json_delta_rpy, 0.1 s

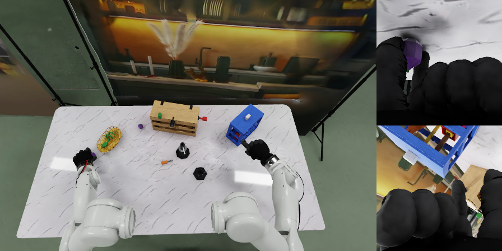R 393 -378 177, 34 43 -83, -84 -26 -48, 34, tips -5 -123 194, 0 -178 195, 10 -130 121, 20 -128 110, 29 -125 98. L 444 500 12, 41 -29 -87, 58 82 0, 22, tips -39 139 183, -38 182 183, -16 137 116, -2 136 108, 9 134 100. Camera -108 -41 1298, 50 -2 -87, -4 -100 0

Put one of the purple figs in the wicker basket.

{"right": {"grip": 0.40}, "left": {"position": {"x": 0.1, "y": -0.4, "z": -0.3}, "rotation": {"roll": -0.1, "pitch": -0.1, "yaw": -0.4}, "grip": 0.00}}
